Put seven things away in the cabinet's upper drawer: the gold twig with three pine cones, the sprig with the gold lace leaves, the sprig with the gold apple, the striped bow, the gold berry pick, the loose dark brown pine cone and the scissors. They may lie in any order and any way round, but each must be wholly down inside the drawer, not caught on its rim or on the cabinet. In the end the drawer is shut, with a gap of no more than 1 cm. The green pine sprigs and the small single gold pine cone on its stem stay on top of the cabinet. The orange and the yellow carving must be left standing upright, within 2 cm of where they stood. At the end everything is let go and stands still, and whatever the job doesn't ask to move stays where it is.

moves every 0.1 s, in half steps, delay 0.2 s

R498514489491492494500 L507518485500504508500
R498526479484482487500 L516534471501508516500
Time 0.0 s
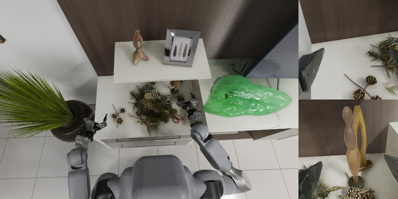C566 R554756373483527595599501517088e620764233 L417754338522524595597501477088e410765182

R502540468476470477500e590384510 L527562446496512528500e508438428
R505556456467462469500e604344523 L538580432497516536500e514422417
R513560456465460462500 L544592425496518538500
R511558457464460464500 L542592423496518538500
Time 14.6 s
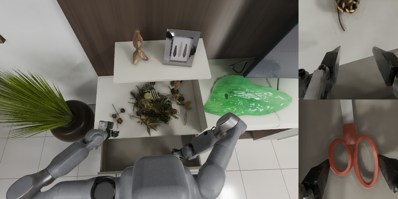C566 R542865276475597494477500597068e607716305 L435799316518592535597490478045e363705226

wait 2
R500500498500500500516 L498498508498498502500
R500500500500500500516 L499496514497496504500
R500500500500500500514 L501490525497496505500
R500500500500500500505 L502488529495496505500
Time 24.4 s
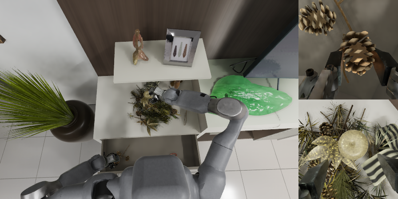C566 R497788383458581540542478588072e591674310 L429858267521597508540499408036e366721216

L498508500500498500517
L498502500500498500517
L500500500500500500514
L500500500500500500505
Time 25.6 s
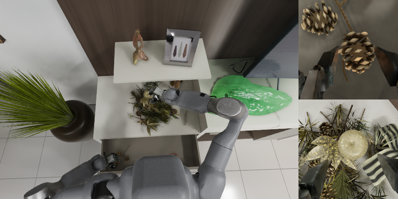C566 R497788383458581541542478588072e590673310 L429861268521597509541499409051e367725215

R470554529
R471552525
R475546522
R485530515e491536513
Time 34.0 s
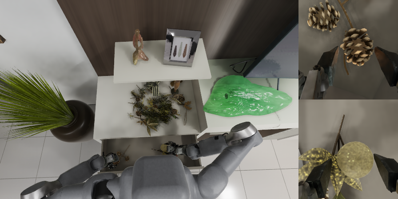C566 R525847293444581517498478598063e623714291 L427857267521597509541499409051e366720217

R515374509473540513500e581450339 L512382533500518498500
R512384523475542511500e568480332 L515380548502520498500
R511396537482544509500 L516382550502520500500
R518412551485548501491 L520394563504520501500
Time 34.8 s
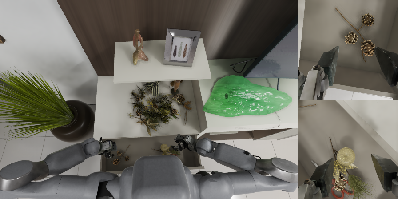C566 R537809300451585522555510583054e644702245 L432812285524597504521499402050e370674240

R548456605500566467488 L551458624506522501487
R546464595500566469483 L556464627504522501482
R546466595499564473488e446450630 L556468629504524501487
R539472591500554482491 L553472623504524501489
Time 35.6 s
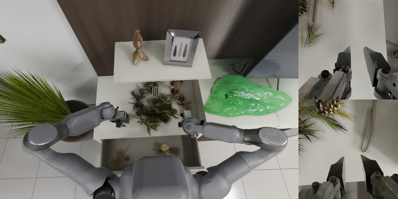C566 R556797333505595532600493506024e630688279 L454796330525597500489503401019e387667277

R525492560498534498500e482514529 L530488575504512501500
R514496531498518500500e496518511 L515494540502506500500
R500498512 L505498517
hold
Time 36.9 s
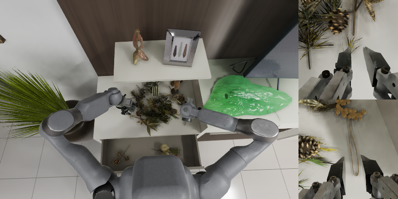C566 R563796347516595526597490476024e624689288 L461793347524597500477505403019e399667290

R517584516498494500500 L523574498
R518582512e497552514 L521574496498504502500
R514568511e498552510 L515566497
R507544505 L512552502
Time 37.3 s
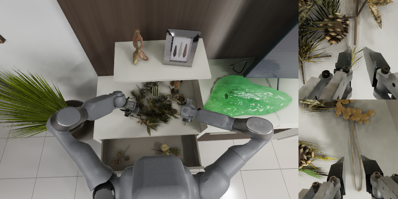C566 R565808351515595527597491479024e623693290 L466805347524597499475505403019e403672296

R504524503 L508542500
R499512504 L504526501
R499512504 L502514500
R501510504 L500506502
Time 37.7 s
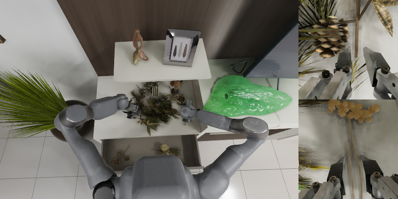C566 R567816352515595526597490479024e623699292 L468814347523597498475504403019e406678301

R502508502e502516498 Le494508499
R502506502500500498475e503514496 L500500502502500500482
R502506498500500500475 L500500502500500500482
R502504498500500500485 L498500500500500500489
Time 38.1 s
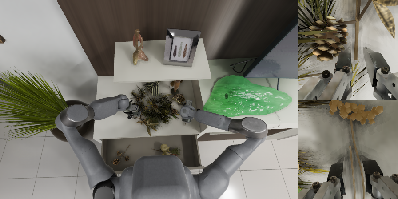C566 R567817353515595526597490480019e623701292 L468816347523597498474504403015e406679301

R500502498500500500489
R500502498500500500489
R500502498500500500489
R498488498 L498486500
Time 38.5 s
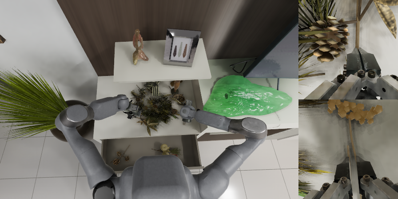C566 R567818353515595526597490479011e623702292 L468816347524597498474505403002e406680301

R496474497 L498472500
R489446492 L502444492
R485426485 L505426483
R483432482 L508430479
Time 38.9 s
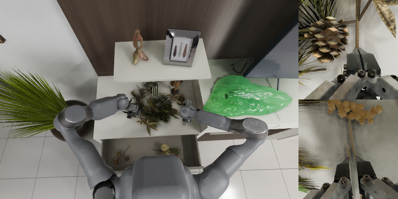C566 R567816352516595525597489479011e623701291 L468814347523597499474505403002e405678300

R485446483e516494479 L507446475
R492470490e511502486 L504472482
R494488499 L504490493
L503498496
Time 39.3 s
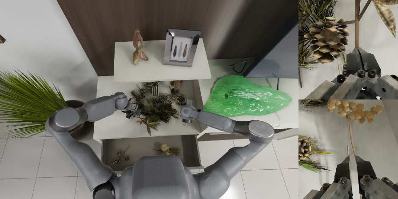C566 R565804348516595526597489479011e626698288 L468800343523597499475505403002e402670294

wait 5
R503498476500496500490 L497504475500498500499
R504498450500492500490 L491506451500494500499
R509498414498488500490 L483512411498490500499
R512498390498486502490 L480516386498488500499
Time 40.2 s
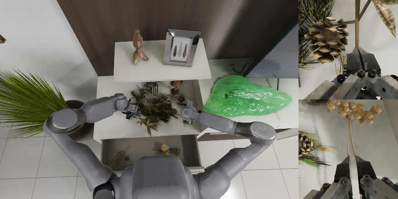C566 R565803344515595526598490481011e628698284 L468800340523597500476505403002e400669292

R512502378493484505490 L482518368496490499499
R511504376487486505490 L484516366496490499499
R511504374478486510490 L483516370494492499499
R511506372471486515490 L483516372490494498499
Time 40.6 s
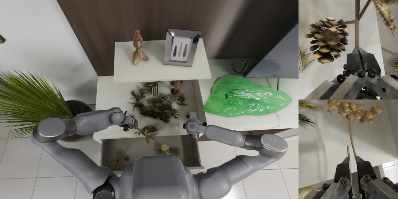C566 R567803323511596524599491492011e637700270 L463803319523597502486505401002e389670282

R513510376466490518490 L482528386490494498499
R514512376464490519490 L483538399494494499499
R514528399473492515490 L488564426
R511544416482496511490 L494586448500498500499e510542543
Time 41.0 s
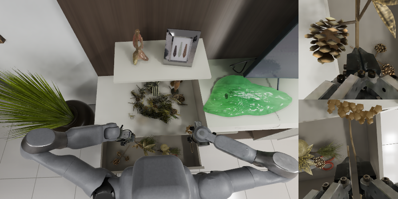C566 R569804299501600505600499503011e643702251 L460806299525597499491501400002e381672272

R506574438497498504490 L495608473504498503499e525560570
R504598460511500498490 L493620484505498503499
R499614465515500495490 L496624491
R498624471520500492490 L498624491500500502499
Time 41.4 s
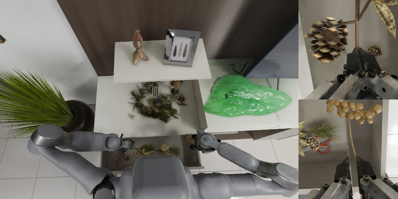C566 R571813285494600496600507507011e644704239 L459822289524597501493503400002e381681278

R500628469521500488490 L496624497
R500630467519498487490e467576614 L496624497
R500630469517498487490e456604597 L494592499
R500632471517502487490 L496560501
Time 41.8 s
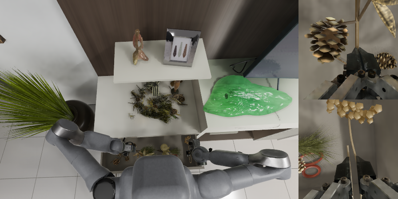C566 R571839285501598518600498506011e641709257 L459850288524597503494505400002e388702291

R498598477510498492490 L499534504e524520521
R498566481 L500522502e524508521
R501536494 L496510499
R500522498 L496504499
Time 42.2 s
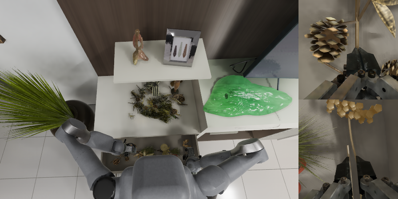C566 R572860282507596528599491505011e632727272 L459861288524597503494505400002e392712295

R498510500502500500516 L500502500500500500516
R498504500502500500516 L500500500500500500516
R498500500500500500513 L500500500500500500512e512494511
R500500500500500500505 L500500500500500500505e512494511
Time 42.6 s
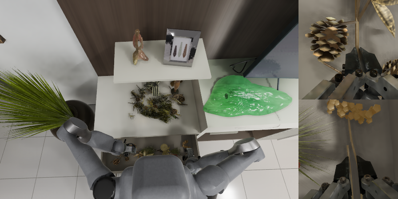C566 R572864281508595529599490506017e631730274 L458861288523597503494505400009e393712296

hold
hold
hold
hold
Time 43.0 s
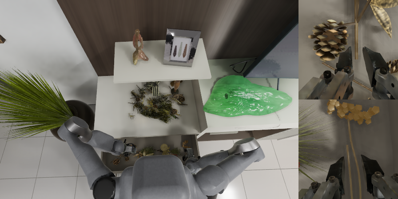C566 R572864281508595529599490506026e631729274 L458861288523597503494505400017e394710297

R498482498 L496482499
R497462495 L496462499
R498428491498498502500 L494430499500496498500
R497404493495498503500 L495408497498494498500
R496388507488494510500 L505392495493482493500
R494382519482490517500e556398362 L517384497490474488500
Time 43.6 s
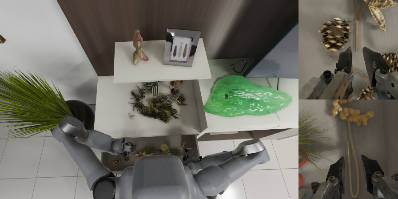C566 R571854280507596527599491507026e635723268 L457852288524597504495505400017e390702293

R500374539484490519500e542414339 L520382502489468485500
R501372547484488519500 L521380506489466485500
R502380562491488515500 L525386519493464486500
R501388576498490510500 L529394528496462487500e460468406
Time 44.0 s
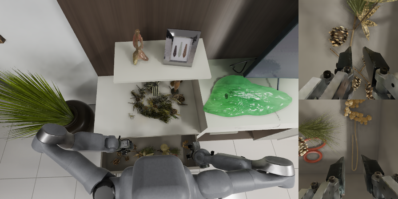C566 R570831279493599510598505518026e644706245 L459829287531595501516496401017e380687278

R498420569507494505507 L534404545500458490516
R501450557510494500507 L524446533503476495516
R502478521498492500505 L510482512504496499511
R499466535498488500500e494436542 L516466524501480496500e511468504
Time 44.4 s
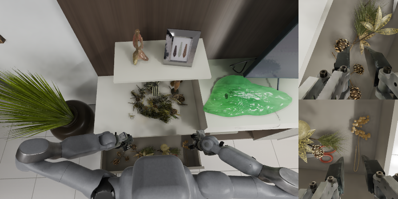C566 R569813292487599509597511523029e644701234 L464809294537593507542491410025e373681262

R498456571507486495510e490436571 L533440562503460496519e519462516
R494442613518482491509e486432591 L537434589510454500518
R482438649529478489516e477426618 L545442593512456500531
R471438678535474487511e460400649 L547450591510458500522e549468569
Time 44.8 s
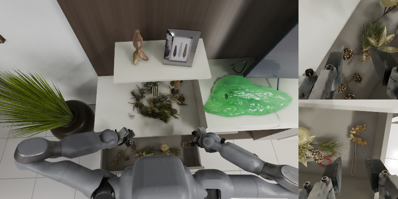C566 R571809296487599511596510525035e644696236 L467803300536592515557491418037e374677263

R453444697535470487512e442396676 L548458597509460498527e560468577
R435450705535466491507e429404684 L546464605509462498518
R427460704527468495505e415414679 L546474609509466498511
R440474680519474496500e415436650 L549480612509468498500
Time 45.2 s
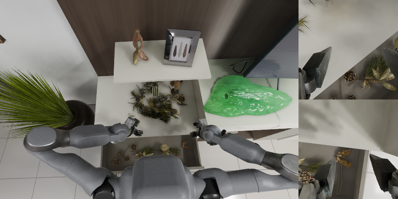C566 R575800319495597526595497531052e639680250 L477791322528590533583495445074e385672277

R475486644509482496500 L549490614507470497500
R495490629505488497500 L552494616505474495500
R498486632504490499500e429468578 L548498618505476495500
R497486630502490498500e422468576 L548500620505476495500
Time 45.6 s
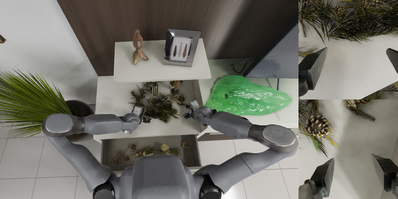C566 R565795352491593535589491546056e625668276 L487788344521588543593495465081e399671292

R505488607503494496500 L548502618505476495500e557544554
R503494578503496496500 L548500620505476495500e553554551
R501500537e460484529 L548502616504474493500
R500502512e462476517 L548502616505474493500
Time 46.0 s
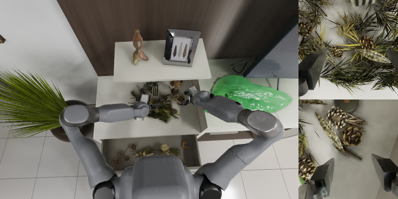C566 R564792373489592536586491550056e613664288 L495788365516586548597494478081e410676302

R506500501 L536500595505480495500
R504498503 L527500571503486496500e526564524
L511500539500492498500e504552513
Re485488503 L508504510
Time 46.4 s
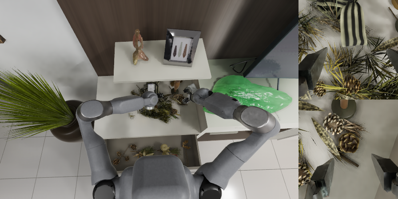C566 R564792378489592537585490552056e607661292 L505788388511584553599490495081e423685311

Re485488503
hold
hold
hold
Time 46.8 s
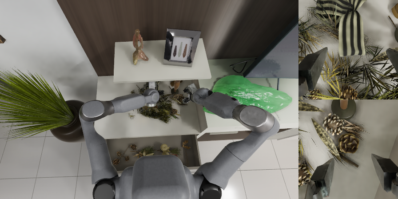C566 R564792378489592537585490552056e606660292 L506788391511584554599489497081e424691312

R497516505 L500516508
R494534511498500502500 L503532517
R487558514 L502554529500502502500e512556511
R484570519e464536550 L503566537e516568511
R484572517e462538549 L505566536
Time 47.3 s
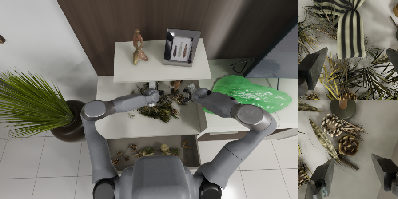C566 R564796380489592536585490551056e604662295 L507793393511584553599489497081e425694313

R491568516 L507556536500500500500
R493558513 L502544531
R491548513 L497540526
R493530507 L498526518e508528502
